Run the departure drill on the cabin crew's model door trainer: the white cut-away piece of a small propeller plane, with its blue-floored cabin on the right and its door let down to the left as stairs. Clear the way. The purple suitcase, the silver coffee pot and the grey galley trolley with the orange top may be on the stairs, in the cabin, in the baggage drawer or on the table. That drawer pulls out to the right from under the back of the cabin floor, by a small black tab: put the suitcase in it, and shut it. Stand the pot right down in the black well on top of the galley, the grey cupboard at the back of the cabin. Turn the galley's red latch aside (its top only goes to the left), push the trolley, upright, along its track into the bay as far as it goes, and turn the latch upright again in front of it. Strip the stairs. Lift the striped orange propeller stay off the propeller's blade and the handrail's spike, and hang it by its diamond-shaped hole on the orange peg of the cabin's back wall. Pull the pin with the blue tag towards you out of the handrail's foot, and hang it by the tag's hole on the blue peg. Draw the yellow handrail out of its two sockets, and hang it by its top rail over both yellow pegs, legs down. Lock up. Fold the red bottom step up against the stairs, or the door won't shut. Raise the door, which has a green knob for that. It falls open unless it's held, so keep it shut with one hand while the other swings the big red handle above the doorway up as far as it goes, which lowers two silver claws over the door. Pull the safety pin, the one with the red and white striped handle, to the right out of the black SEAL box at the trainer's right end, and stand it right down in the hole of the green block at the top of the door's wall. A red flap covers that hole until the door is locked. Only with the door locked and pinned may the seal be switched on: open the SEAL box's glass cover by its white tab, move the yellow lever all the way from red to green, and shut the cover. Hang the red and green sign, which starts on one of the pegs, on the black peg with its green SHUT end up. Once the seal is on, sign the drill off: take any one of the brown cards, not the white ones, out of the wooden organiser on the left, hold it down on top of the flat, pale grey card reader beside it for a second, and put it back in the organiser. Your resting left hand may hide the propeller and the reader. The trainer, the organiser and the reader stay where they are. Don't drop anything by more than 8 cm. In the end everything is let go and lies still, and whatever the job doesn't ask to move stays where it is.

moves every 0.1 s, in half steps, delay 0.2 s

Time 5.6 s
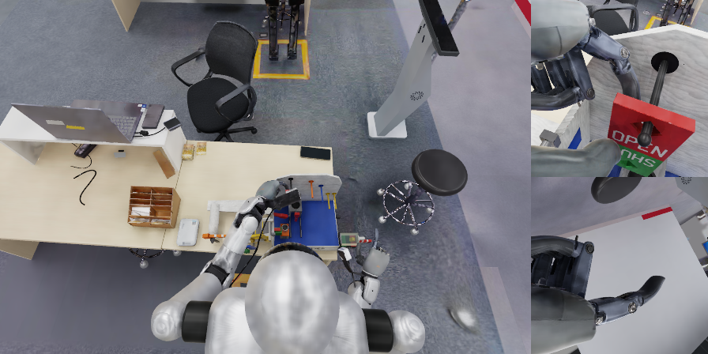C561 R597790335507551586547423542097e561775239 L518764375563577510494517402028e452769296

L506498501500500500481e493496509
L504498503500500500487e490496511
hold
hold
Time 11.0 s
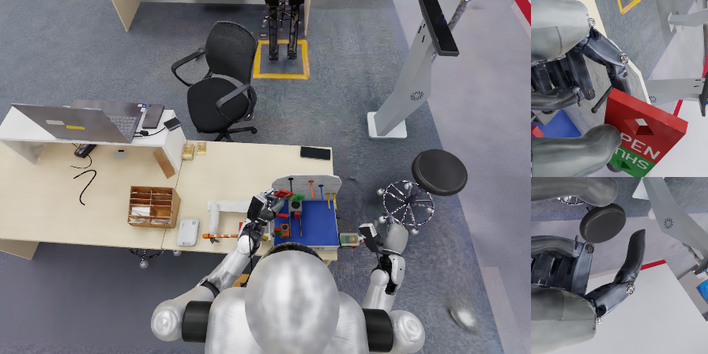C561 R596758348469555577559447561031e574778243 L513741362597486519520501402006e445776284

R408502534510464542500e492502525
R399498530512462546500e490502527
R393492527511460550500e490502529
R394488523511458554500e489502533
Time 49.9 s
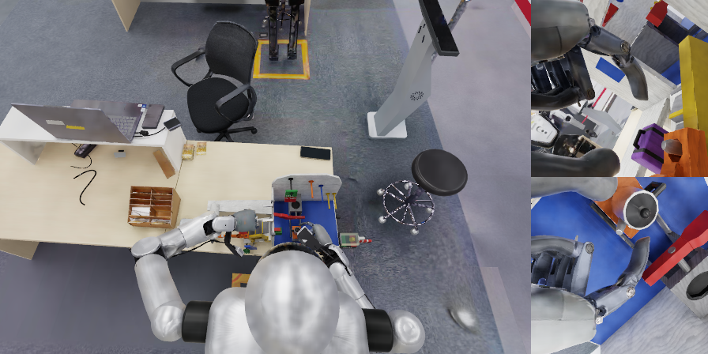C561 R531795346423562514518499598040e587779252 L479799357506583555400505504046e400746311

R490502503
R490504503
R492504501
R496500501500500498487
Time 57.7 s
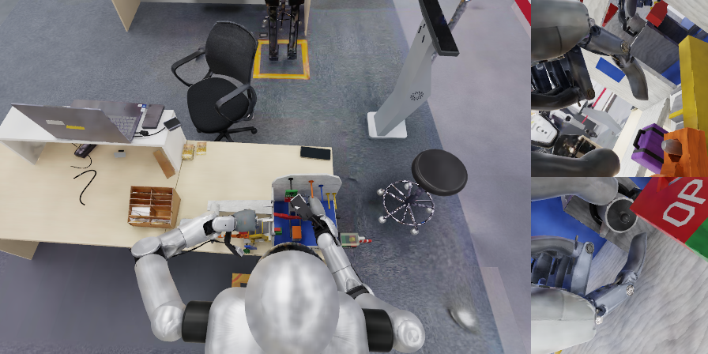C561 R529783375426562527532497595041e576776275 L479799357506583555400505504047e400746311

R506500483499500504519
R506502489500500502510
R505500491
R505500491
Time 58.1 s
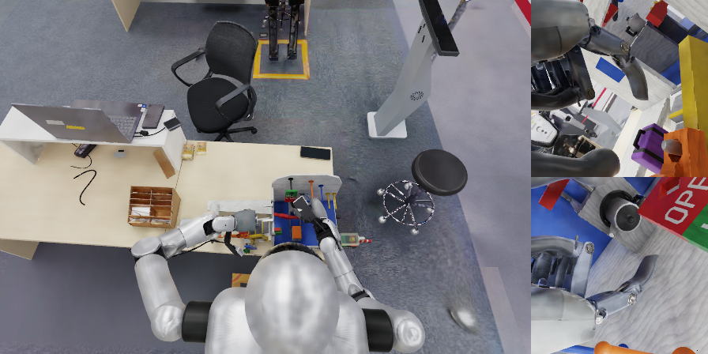C561 R530781371425560528532497595063e576777272 L479799357506583555400505504047e400746311

R505500491500502502500
R505500491
R503500490502500502500
R503500494
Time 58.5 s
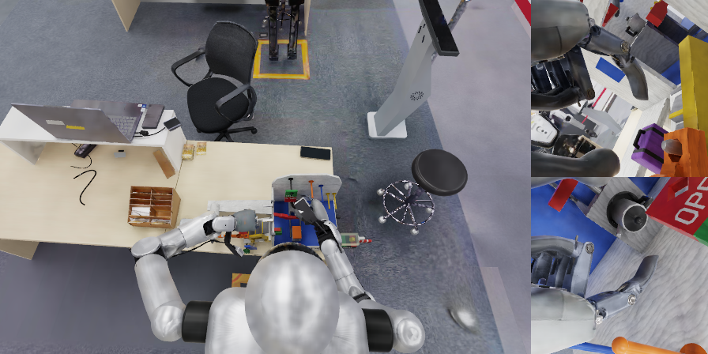C561 R531781369424559528533497594063e577778270 L479799357506583555400505504047e400746311

R503502496
hold
hold
hold
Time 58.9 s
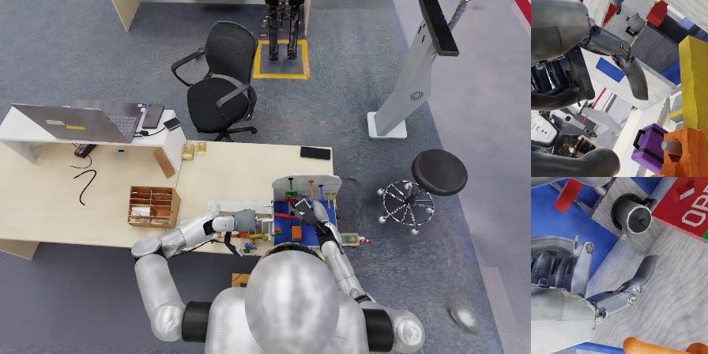C561 R531781368424558528533497594063e579778267 L479799357506583555400505504047e400746311

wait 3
R504506484498496498500e510502489
R510524445497486492500e538508461
R512546389492470485500e573508427
R510560342489458480500e598502405
R509556322487452480500e605488398
R508544331484456484500e591480412
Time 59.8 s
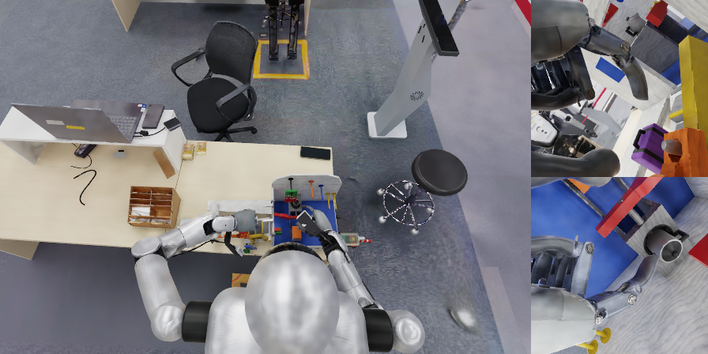C561 R532786349424564512514498599063e588778258 L479799357506583555400505504047e400746311

R507528382487470490500e563480442
R504516446495486495500e528490474
R502506486
hold
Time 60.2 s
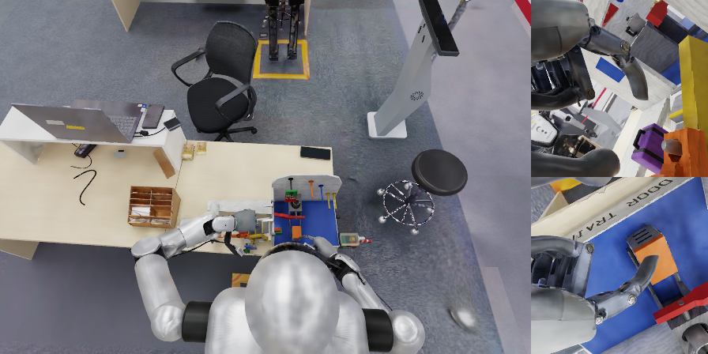C561 R533792326429570491492505600063e602776246 L479799357506583555400505504047e400746311

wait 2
R495526493489492492500e509500519
R496570485469480477500e528494558
R508578489466478471500e534492571
R513538506486488482500e522494545
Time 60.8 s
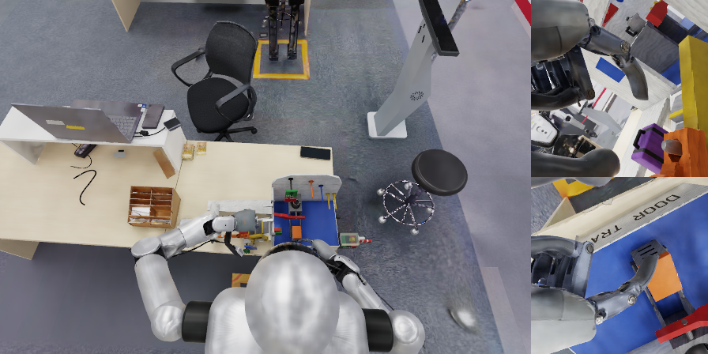C561 R531799322434572477485518597063e604776248 L479799357506583555400505504047e400746311

R507506509501498494500
hold
hold
hold
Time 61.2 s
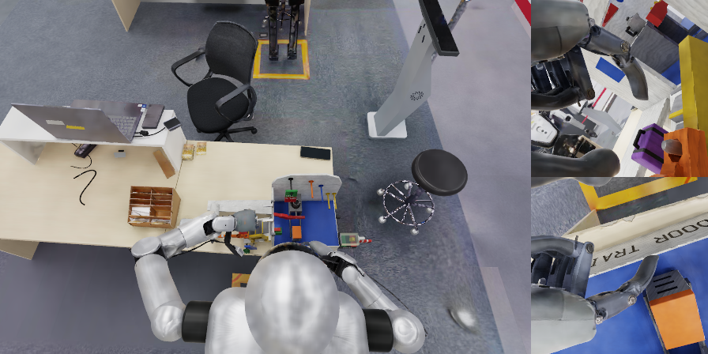C561 R533804323442575470482524595063e607775255 L479799357506583555400505504047e400746311

hold
R502500512496502501509
R503500525494504501509
R501498535494504501506
R499496534495504503500
R499494534495504503500
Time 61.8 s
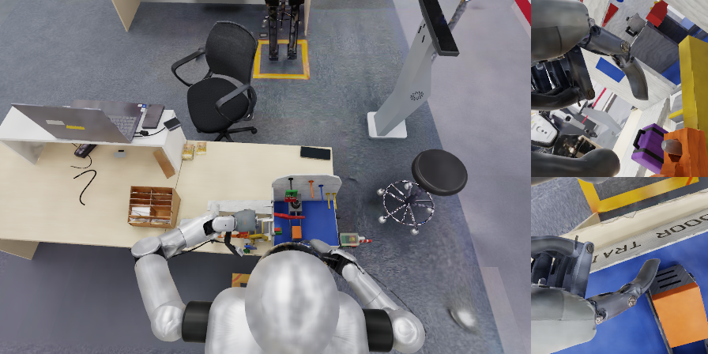C561 R533804326441574468484528595068e606775257 L479799357506583555400505504047e400746311

R499496524e479506509
R498496526495504503510e475508509
R496498526493506507510
R498498528493506505507
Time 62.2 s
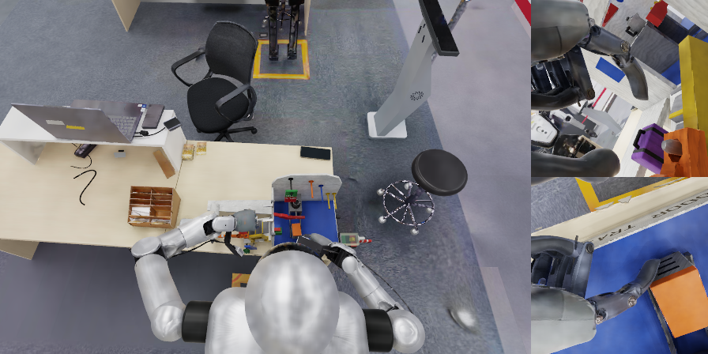C561 R534804331439572467486531594070e603776260 L479799357506583555400505504047e400746311

R500496528494504503505
R500494526493504505500
R501496524495504503500
R499498518496504501500
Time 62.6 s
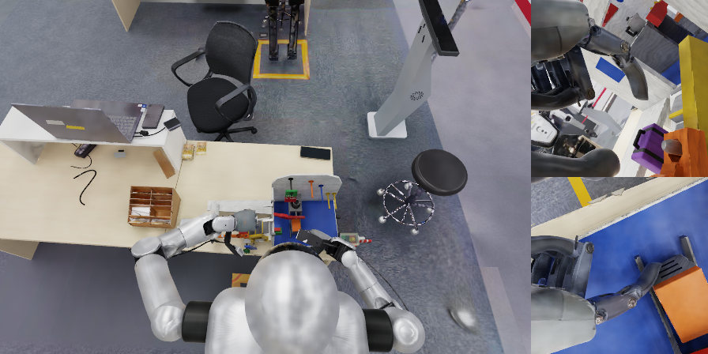C561 R534804337435568465488536592073e600776264 L479799357506583555400505504047e400746311

R498496516498502502507
R498496516499502504507
R499496518499502504505e483502508
R500498516e483502508
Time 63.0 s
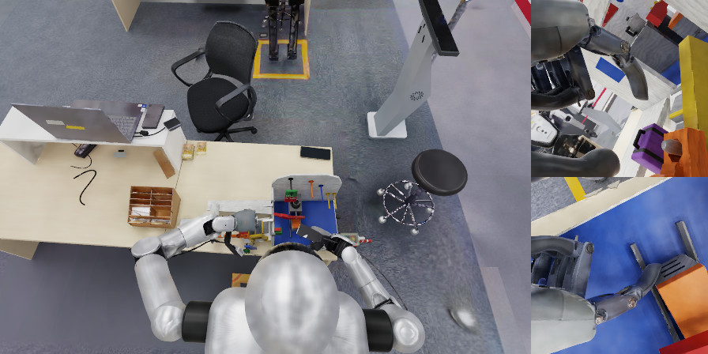C561 R534804339434566465489538592076e599777266 L479799357506583555400505504047e400746311

R496498514
R496498512498500502500
R498496512
R498496512
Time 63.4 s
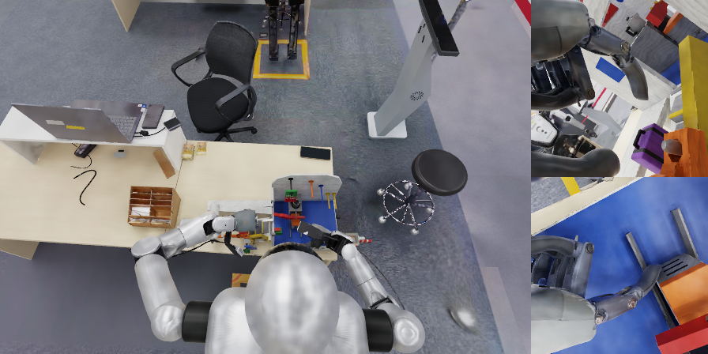C561 R534804341433565465489538592076e597777267 L479799357506583555400505504047e400746311

R498498512
R498498512498502502500
R498498512
R498498512
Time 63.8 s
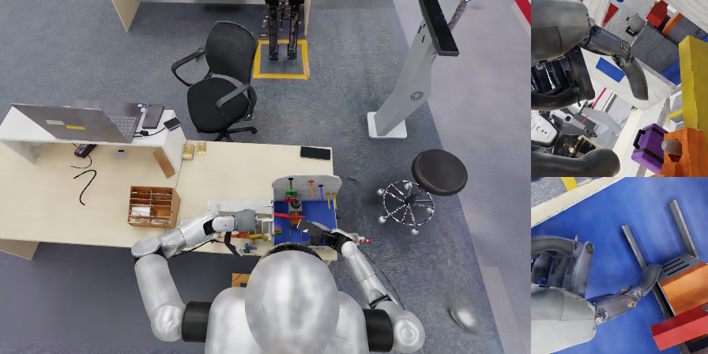C561 R534804343433565464490539591076e597776269 L479799357506583555400505504047e400746311

R498496512
R498496512
R498496512500502502500e485502504
R499498508e486502500
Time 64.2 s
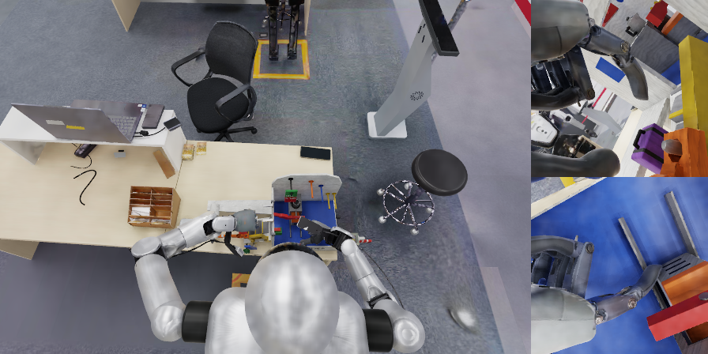C561 R534804345433565464490540591076e596776270 L479799357506583555400505504047e400746311

R496498501
R496500497
hold
hold
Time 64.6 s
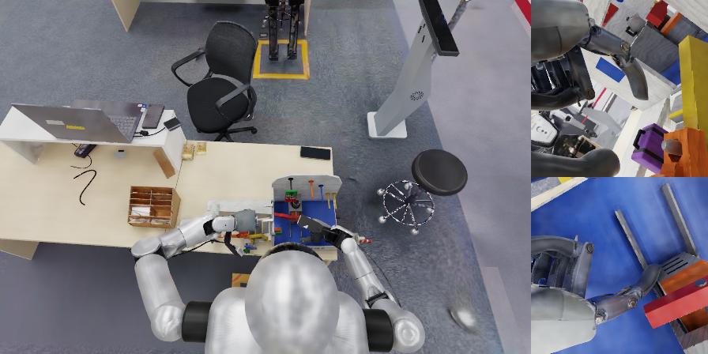C561 R534803346432564465490540591076e594776271 L479799357506583555400505504047e400746311

R498500502
R499500508
R499500510
R498498512
R499498510
R501498510
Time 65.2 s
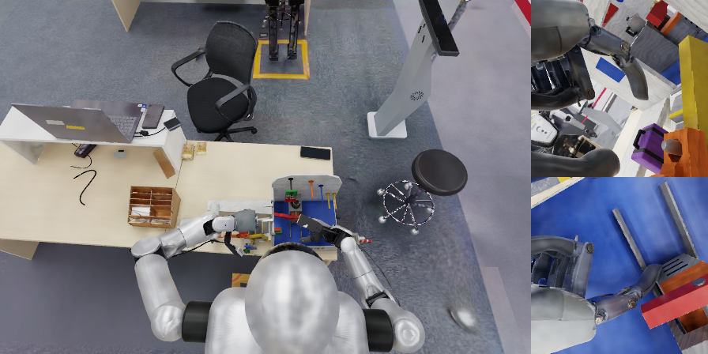C561 R534804347432564465490540591076e594776272 L479799357506583555400505504047e400746311

R501498510
R499498510
R499498510
R500498512
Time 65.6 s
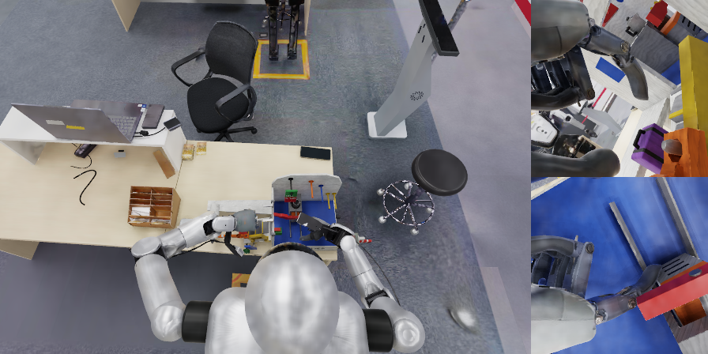C561 R534804349432564465491540591076e594776273 L479799357506583555400505504047e400746311

R501498510
R499496510e487500506
R499498510e485500506
R500500500
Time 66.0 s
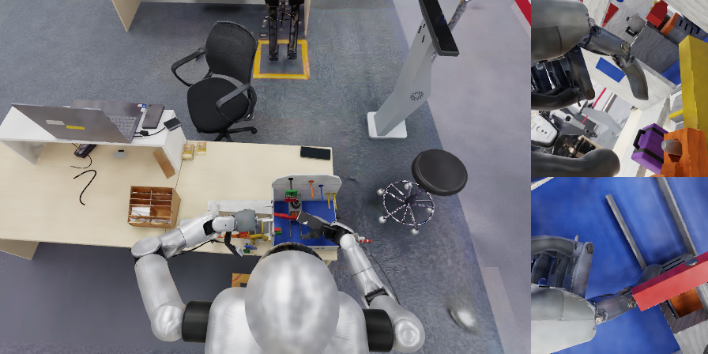C561 R534804350432564464490540591076e593776274 L479799357506583555400505504047e400746311

R500500500
hold
hold
hold
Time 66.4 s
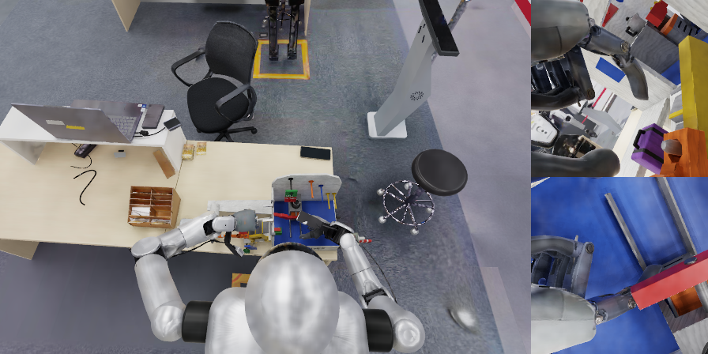C561 R534804351432564465490540591076e592776273 L479799357506583555400505504047e400746311

R499494490502500500496
R501490478
R504490472504500501500
R506492471504502501500
R506494471504502499500
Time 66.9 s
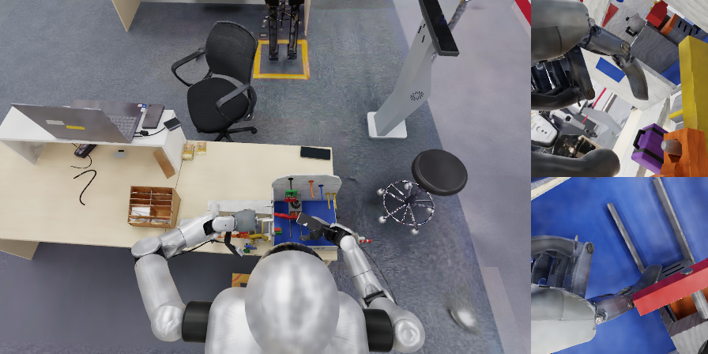C561 R534801347431564466490537592076e593777270 L479799357506583555400505504047e400746311

R506494471504502499500
R506492471
R506494473504502501500e493506465
R513466447518506503489e501506423
